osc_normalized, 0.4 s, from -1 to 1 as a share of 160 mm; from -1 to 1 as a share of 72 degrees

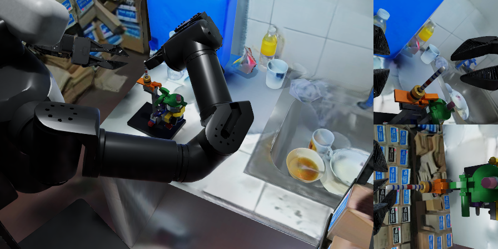R 433 23 292, -15 70 -70, -98 -21 1, 42. L 413 133 242, 77 -53 -35, -61 -45 -65, 17. Camera -143 -708 1068, 46 46 -76, 71 -70 0

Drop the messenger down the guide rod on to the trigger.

[0.012, -0.047, 0.050, 0.000, 0.000, 0.000, 0.06, 0.000, 0.000, 0.000, 0.000, 0.000, 0.000, 0.62]
